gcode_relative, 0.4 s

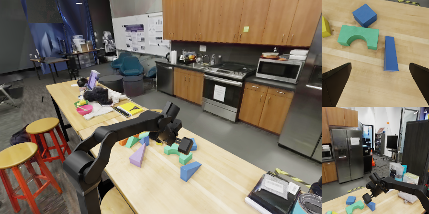R 430 -47 191, 58 -6 -82, -10 -99 0, 86. Camera -104 -313 665, 77 48 -43, 52 -86 -3

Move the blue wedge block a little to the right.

G91 G1 X26.2 Y-39.4 Z-80.0 A0.5 B8.2 C-3.8 S86.0
